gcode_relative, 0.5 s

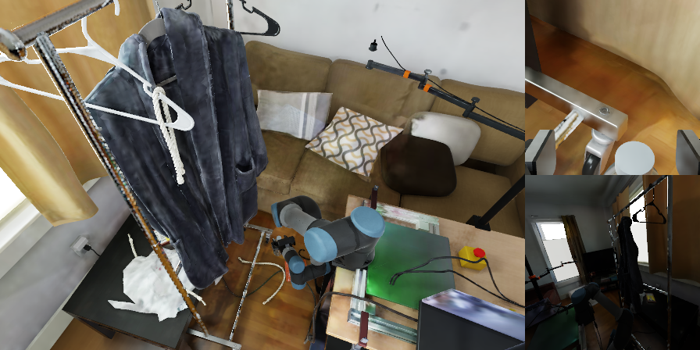R 348 -235 269, 51 -70 -50, -81 -59 0, 61. Camera 169 622 1780, 21 -64 -74, -95 -32 0

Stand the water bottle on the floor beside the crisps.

M2
